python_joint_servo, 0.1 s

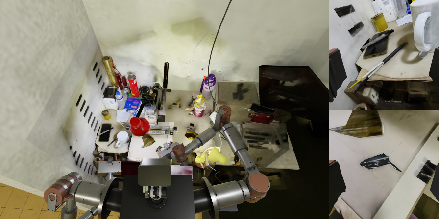R joints -7 91 0 -115 40 95 92, 320 -18 200, 58 37 -73, 54 -84 0, 71. L joints -42 -89 128 -120 110 57 -75, 314 378 84, 96 22 -19, 14 -92 -37, 72. Camera -181 -47 1373, 57 2 -82, 1 -100 -2
right.servo_j([-0.121, 1.590, 0.006, -2.008, 0.693, 1.661, 1.611])
right.gripper.move(0.071)
left.servo_j([-0.734, -1.554, 2.226, -2.093, 1.921, 0.986, -1.302])
left.gripper.move(0.072)

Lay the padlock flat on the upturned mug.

right.gripper.move(0.072)
left.servo_j([-0.779, -1.554, 2.233, -2.022, 1.954, 0.992, -1.418])
